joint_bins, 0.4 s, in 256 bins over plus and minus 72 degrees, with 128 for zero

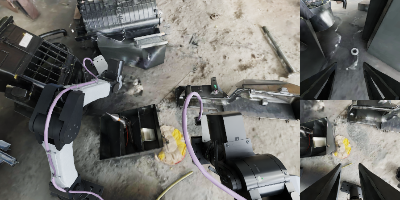R joints 26 77 78 -72 2 6, 257 -130 235, 32 12 -94, 34 -94 0, 37. L joints -2 126 74 0 -44 -37, 499 352 49, 47 68 -56, 80 -60 -5, 57. Camera 144 2 743, 38 10 -92, 28 -96 1

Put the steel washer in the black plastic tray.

128 128 128 128 128 128 108 133 144 140 138 130 131 160
